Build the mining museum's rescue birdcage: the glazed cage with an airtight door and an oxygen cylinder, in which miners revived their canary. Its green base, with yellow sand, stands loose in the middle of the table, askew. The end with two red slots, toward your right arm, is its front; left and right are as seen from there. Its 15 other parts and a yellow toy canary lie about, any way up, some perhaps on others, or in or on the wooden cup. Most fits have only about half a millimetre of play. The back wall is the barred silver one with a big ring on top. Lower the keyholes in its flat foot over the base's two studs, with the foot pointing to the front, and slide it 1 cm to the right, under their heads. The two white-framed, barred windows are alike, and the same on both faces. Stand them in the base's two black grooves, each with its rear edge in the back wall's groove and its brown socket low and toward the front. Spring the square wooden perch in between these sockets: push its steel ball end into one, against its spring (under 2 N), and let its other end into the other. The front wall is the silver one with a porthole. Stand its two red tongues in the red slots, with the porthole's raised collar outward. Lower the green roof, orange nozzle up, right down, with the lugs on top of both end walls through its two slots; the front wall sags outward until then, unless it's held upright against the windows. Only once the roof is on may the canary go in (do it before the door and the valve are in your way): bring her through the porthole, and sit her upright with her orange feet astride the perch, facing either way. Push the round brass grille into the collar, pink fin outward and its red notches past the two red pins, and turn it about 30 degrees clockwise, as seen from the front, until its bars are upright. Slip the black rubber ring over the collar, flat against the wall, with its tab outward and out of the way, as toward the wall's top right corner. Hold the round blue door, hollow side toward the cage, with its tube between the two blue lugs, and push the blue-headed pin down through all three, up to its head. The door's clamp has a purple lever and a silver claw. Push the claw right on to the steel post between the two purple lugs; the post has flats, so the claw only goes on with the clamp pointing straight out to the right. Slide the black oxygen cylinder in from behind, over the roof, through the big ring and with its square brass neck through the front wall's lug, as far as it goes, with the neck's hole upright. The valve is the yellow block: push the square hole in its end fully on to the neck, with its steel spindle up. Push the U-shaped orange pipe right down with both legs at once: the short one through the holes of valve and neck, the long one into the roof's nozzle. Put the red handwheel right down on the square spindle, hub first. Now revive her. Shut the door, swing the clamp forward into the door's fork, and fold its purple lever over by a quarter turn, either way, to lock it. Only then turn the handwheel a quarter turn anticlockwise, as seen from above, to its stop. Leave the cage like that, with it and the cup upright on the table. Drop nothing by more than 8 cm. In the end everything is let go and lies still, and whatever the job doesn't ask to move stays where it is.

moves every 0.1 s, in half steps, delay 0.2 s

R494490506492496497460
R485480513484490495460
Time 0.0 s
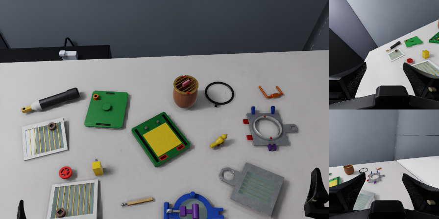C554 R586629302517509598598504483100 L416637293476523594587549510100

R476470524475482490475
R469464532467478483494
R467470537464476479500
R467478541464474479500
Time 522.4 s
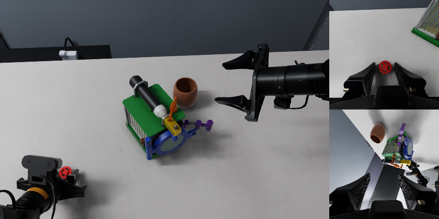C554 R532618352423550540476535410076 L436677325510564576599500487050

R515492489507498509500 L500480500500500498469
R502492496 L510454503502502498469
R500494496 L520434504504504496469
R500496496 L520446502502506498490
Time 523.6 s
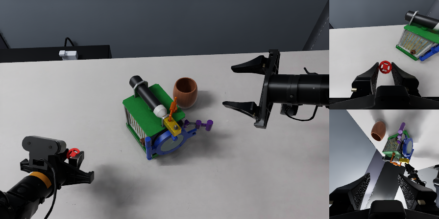C554 R536617349419542542474538411076 L446657329519557580598496479032

L537454495498506498490
L544450496496506498490
L552438496494506500490
L534454497
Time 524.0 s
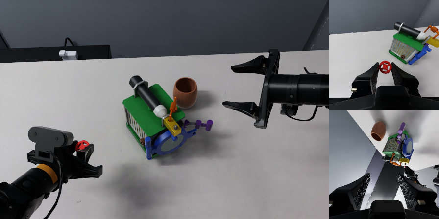C554 R536617349419542542474538411076 L454647329526555579596494473032

L538458499492498499490
L548458502488496501490
L558450505486494503490
L536468505490492505490
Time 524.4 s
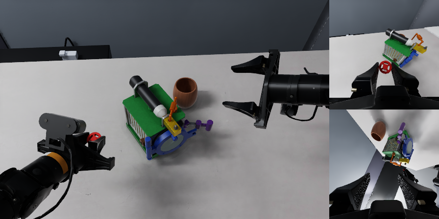C554 R536617349419542542474538411076 L463638329529557577595491470032

L535480511489488509490
L547484516487484511490
L558478523487480515490
L535482517491484511490
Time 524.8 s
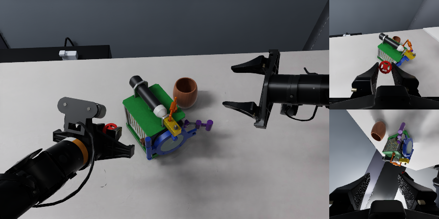C554 R536617349419542542474538411076 L471632331528561574596491472032

L535488515493480511490
L547492518495478512490
L562490523497474514490
L539492517499480512490
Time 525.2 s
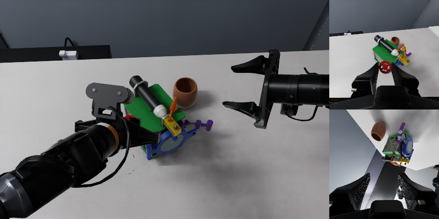C554 R536617349419542542474538411076 L483629334518567572598494481032

L537492513503478510490
L545490510505476508490
L553488510507474509490
L539488509507478509490
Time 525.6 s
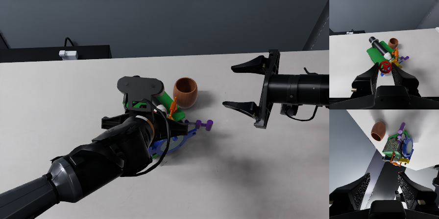C554 R536617349419542542474538411076 L494628337508568573600499490032

L526496506507480507490
L520502504510480505490
L516504503510482505490
L512502503508484505490
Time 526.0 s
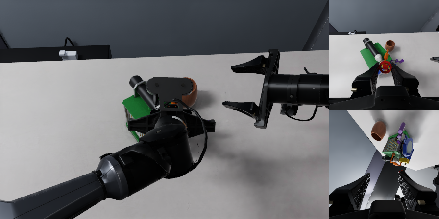C554 R536617349419542542474538411076 L505628337501566575600500498032

L504496504508488505490
L494498506506490502490
L488502505506492502490
L485506507504492504490
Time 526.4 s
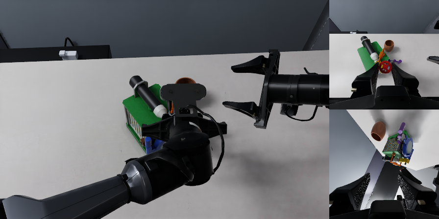C554 R536617349419542542474538411076 L509630337497564576600501503032

L484510505504494504490
L484514503504496506490
L484508503504496504490
L486502505504496504490
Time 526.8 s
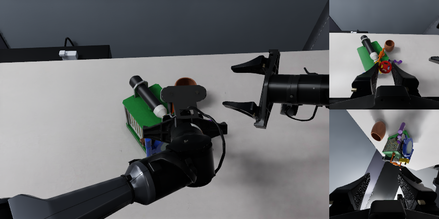C554 R536617349419542542474538411076 L509632337495564577600501506032

L488498505504496504490
L490498503
L490496503
L488494503
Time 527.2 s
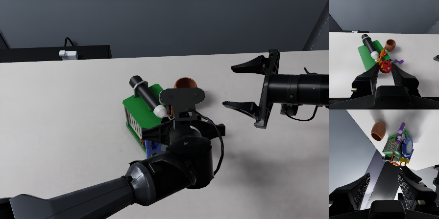C554 R536617349419542542474538411076 L508633337494564577600501506032

L490496503
L492498501
L492498501
L494498500
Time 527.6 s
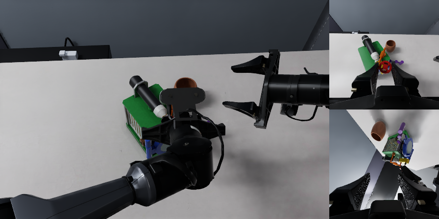C554 R536617349419542542474538411076 L508633338494563578600502506032

L494498500
L496500500
hold
hold
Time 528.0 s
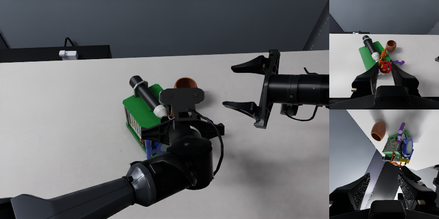C554 R536617349419542542474538411076 L508633338493563578600503507032

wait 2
L498500500502502498490
L498502500
L500504500504504496490
L502506500506506496490
L504504500504504496490
